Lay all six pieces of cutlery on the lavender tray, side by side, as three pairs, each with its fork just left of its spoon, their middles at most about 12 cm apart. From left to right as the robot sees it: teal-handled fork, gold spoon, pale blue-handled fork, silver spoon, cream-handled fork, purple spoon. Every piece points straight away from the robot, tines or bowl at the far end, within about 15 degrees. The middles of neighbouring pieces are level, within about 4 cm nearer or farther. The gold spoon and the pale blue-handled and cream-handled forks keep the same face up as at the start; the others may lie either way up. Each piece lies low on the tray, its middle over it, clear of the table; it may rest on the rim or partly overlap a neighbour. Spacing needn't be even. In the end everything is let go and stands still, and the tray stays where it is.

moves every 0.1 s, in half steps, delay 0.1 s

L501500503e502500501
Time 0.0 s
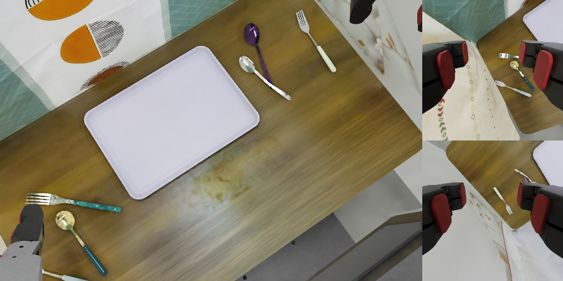C576 R586675356498600498401498513106e603580295 L411675261469583545594533504106e405633194

L501498503499498497500e501500503
L503496509500498493500e503500509
L505492518500496490500e505500513
L508490524501494488500e508496517
L510490528500492486500e510496521
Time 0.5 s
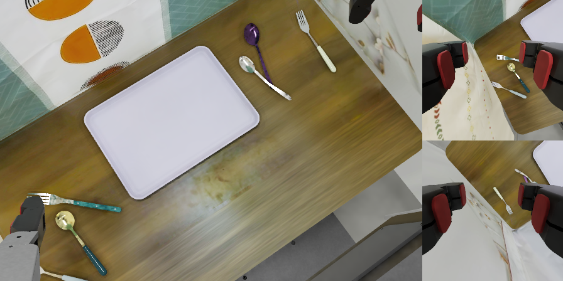C576 R586675356498600498401498513106e603580295 L412673264472585545596528507106e406632196

L509490533500492483500e512496525
L510490536499490480500e514494529
L508492537497488479500e519492532
L508494537497486479500e522492535
L508500537495486479500e524492536
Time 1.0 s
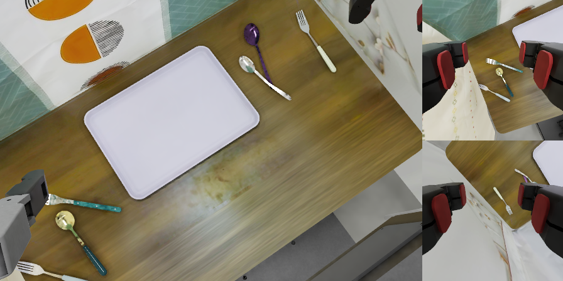C576 R586675356498600498401498513106e603580295 L414671274482589542598512517106e411630204

L507506536491484477500e527490538
L506514533490482479500e529490539
L506522526487482479500e530492537
L508528520486482478500e533490537
L508534513485482480500e535492538
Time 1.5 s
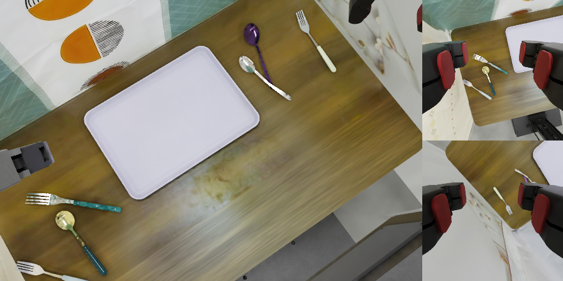C576 R586675356498600498401498513106e603580295 L416673283494595532594495532106e418627214

L511542505481482482500e539492539
L512550496477480484500e542490538
L512554486476480486500e541492535
L514558476476482486500e541494533
L518558464472482488500e542494531
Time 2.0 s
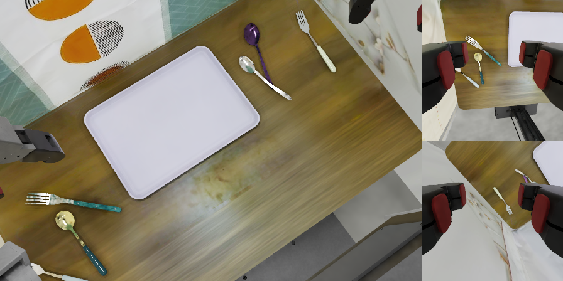C576 R586675356498600498401498513106e603580295 L418685283504599514585490551106e429624223

L520558456471484490500e545492530
L522554450472486491500e541496525
L522554440471486492500e537498523
L523548434470486494500e539500521
L525542432472488495500e539500521
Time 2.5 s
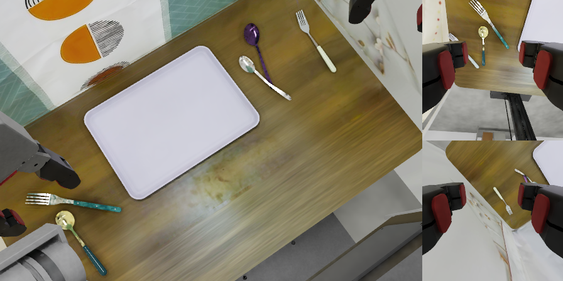C576 R586675356498600498401498513106e603580295 L423699270511599489576499565106e440622230

L525536432473490496500e535502519
L523530431473492496500e532500517
L522524433475492498500e527498514
L517518439477494499500e527498511
L514514447481496499500e519500508
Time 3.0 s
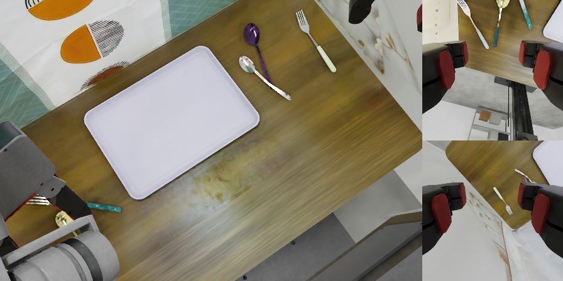C576 R586675356498600498401498513106e603580295 L428707252514594468569514571106e449622235

L512510455487496498500e522502507
L513506467489498498500e514502505
L510506482494500498500e505502503
L503502492e502502501
L504502498
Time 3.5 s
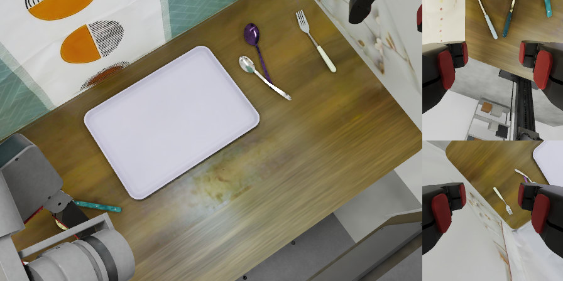C576 R586675356498600498401498513106e603580295 L430708244515590459567521571106e453621236

L502502497
L505502496
L504502498
hold
hold
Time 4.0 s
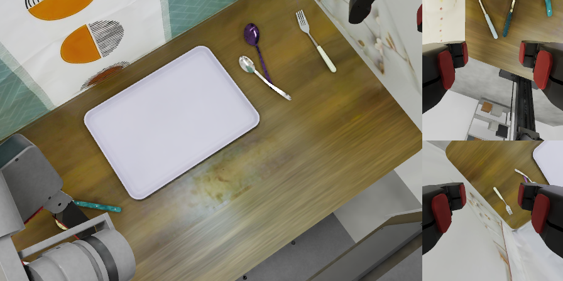C576 R586675356498600498401498513106e603580295 L430708244515590459567521571106e453621236

hold
L499502502500498500500e498498499
L495506507503494499500e497494498
L488512511506490502500e499486494
L479518517509484504500e503478492
L472522520511480505500e498472489
L468524519513478506500e498466484
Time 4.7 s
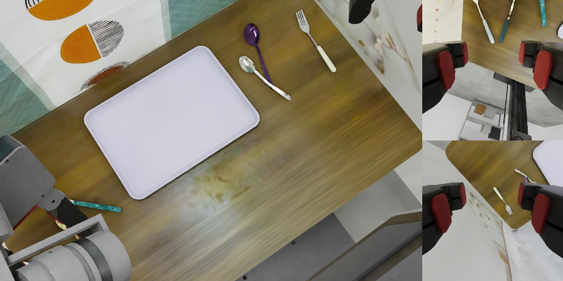C576 R586675356498600498401498513106e603580295 L427712247517592465561518577106e452618234

L464528517514476507500e498460482
L459532513514474507500e496456478
L458536508514474507500e491456474
L460538499513476509500e495454472
L462538491510478510500e497452469
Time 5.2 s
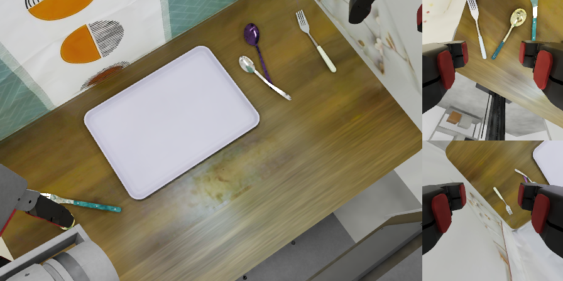C576 R586675356498600498401498513106e603580295 L417720250517597481541510591106e451607229

L465540484510480510500e495452465
L471540478510482510500e498454464
L478540473508486510500e500454461
L485538468508490510500e500456461
L493536464508492510500e504456459
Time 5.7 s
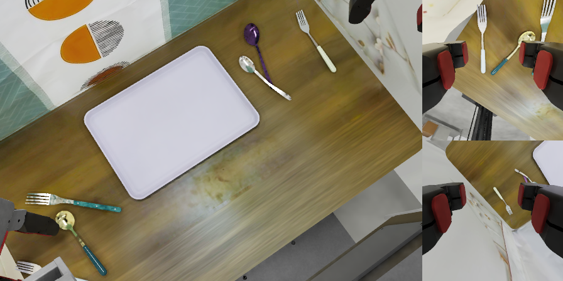C576 R586675356498600498401498513106e603580295 L410731243511599492525505597106e451595220

L498532464506494509500e505460460
L502528465506498509500e504464462
L505526467506502509500e506466463
L506522470506504509500e506470466
L507516476504504508500e507474468
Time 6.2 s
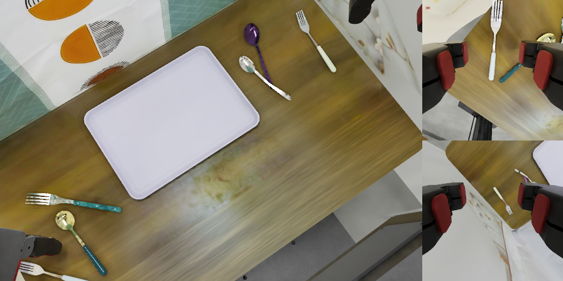C576 R586675356498600498401498513106e603580295 L410740234504600497522502597106e452585210

L508512481504504505500e505480475
L507508486504504505500e505484479
L506506487504504505500e505486482
L502504494e502492489
Le499498497
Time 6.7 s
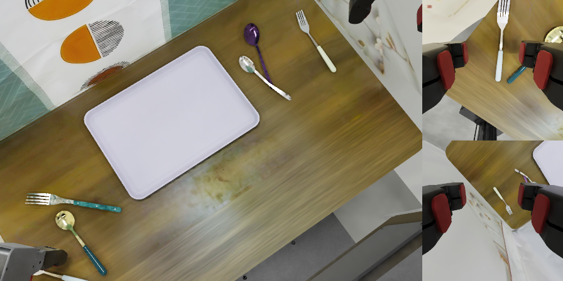C576 R586675356498600498401498513106e603580295 L413742229499600500525500597106e453581204

hold
hold
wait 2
L500504500
L500510500
L499512502
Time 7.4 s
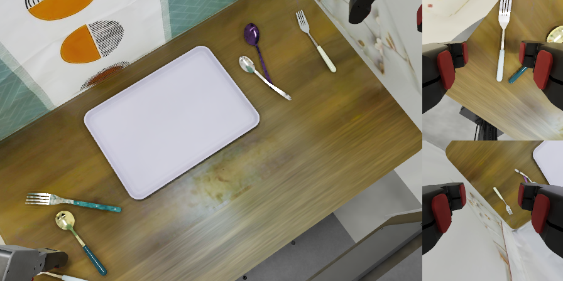C576 R586675356498600498401498513106e603580295 L413743228499600500525500597106e453581204

L499512502
L499512502
L500510500
L500510500
L500510500500502500500
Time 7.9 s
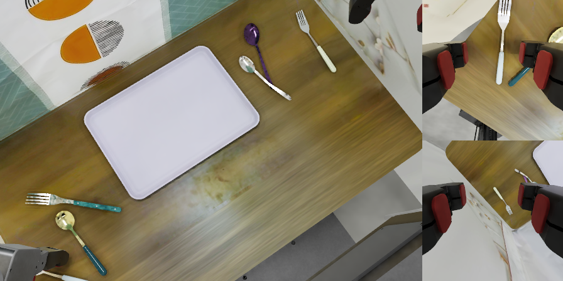C576 R586675356498600498401498513106e603580295 L412746229499600501526500597106e452582205

L500508500
L499506502
L500508500
L500506500
L500506500
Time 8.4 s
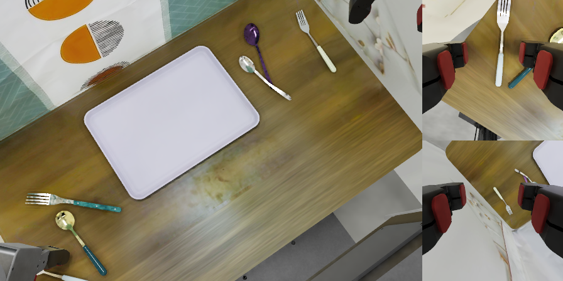C576 R586675356498600498401498513106e603580295 L412748229499600501526500597106e451583206

L500508500
L500506500
L500508500
L500508500
L500506500
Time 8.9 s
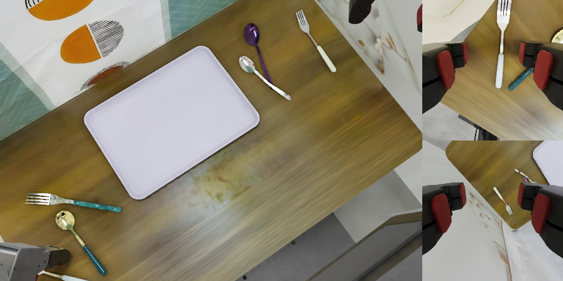C576 R586675356498600498401498513106e603580295 L412750229499600501526500597106e450584207

L500506500
L500508500
L500510500
L500508500
L500506500
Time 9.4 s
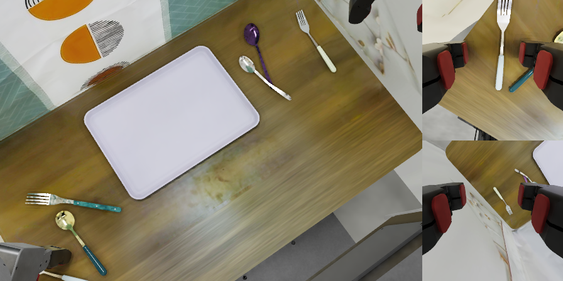C576 R586675356498600498401498513106e603580295 L412752229498600501526500597106e449585208

L500504500
L501504498
L500504500
L500504500
L500504500
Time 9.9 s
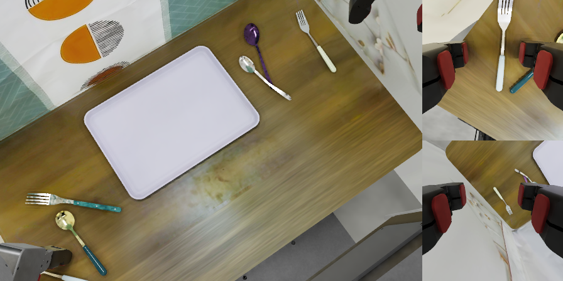C576 R586675356498600498401498513106e603580295 L412753229499600501526500597106e449586209

L500504500
L500504500
L500504500
L500504500
L500504500
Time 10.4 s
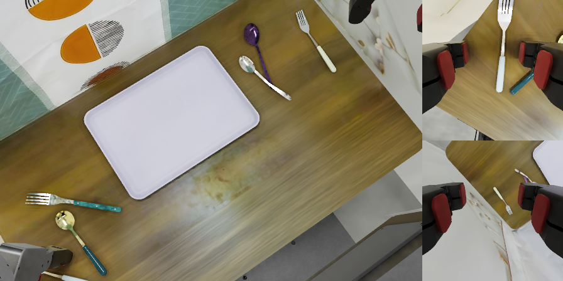C576 R586675356498600498401498513106e603580295 L412754229499600501526500596106e448586209

hold
L500500500
L500498500
L500498500
hold
hold
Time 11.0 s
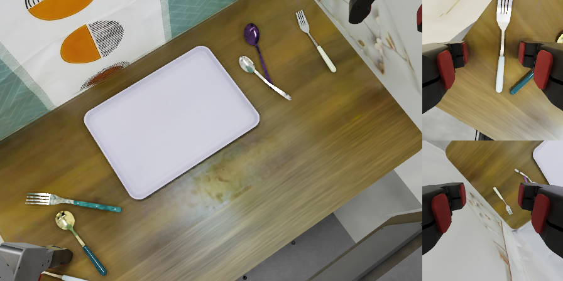C576 R586675356498600498401498513106e603580295 L412754230499600501527500596106e449586209

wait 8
L500484500500500500484
L500468500500500500484
L508474506500500500492
L519484511500500500482
L523488513
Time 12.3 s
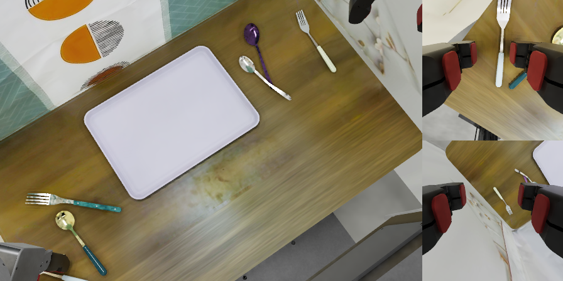C576 R586675356498600498401498513106e603580295 L413749230499600501526500596069e451584208

L523488513500500500512
L516492508
L505502503500500500489
L502512501500500500488
L500520500500500500481
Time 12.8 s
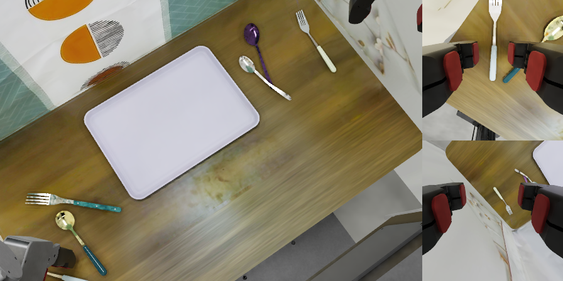C576 R586675356498600498401498513106e603580295 L417748232499600501526499597063e454583208

L500524500500502500490e481512506
L500522500500502500518
L500518500500500500493
L500512500500500500510
L500508500500500500494
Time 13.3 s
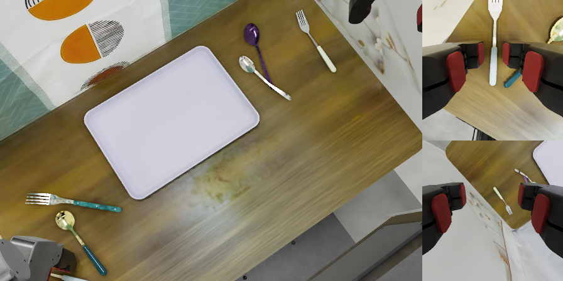C576 R586675356498600498401498513106e603580295 L417753232499600501527500596045e452585210

L500506500500500500493
L500506500500500500507
L500506500500500500495
L500506500498500499492
L500506500
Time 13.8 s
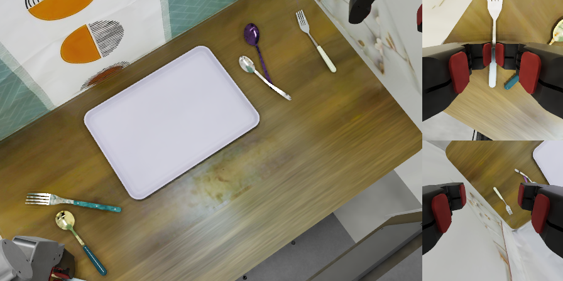C576 R586675356498600498401498513106e603580295 L417755232499600500526500596022e451586211

L501506498500500500496
L500504500500500500488
L499504502500500500494
L503504502501502498505
L503502499500500500494
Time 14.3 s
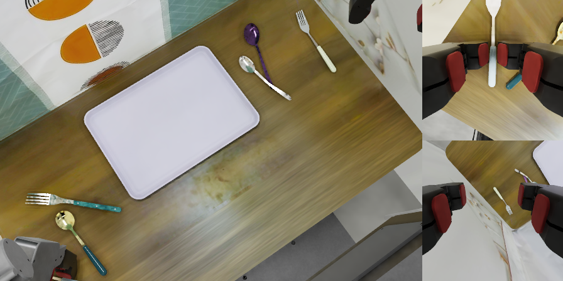C576 R586675356498600498401498513106e603580295 L417756231499600500526500596012e450587212

L499504502
hold
L500502500500502500496
L500502500500502500493
hold
